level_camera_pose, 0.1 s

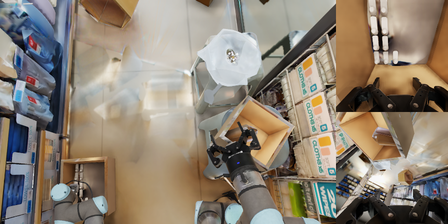R 181 754 136, -15 52 84, -85 36 -38, 88. L -463 1401 -187, 3 93 -38, 100 -1 7, 87. Camera 1541, 0 97 25, 100 0 0
R545688284485552584415536462088 L384850203503593462600499507087

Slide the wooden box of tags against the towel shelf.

L389837210503593462600499507088
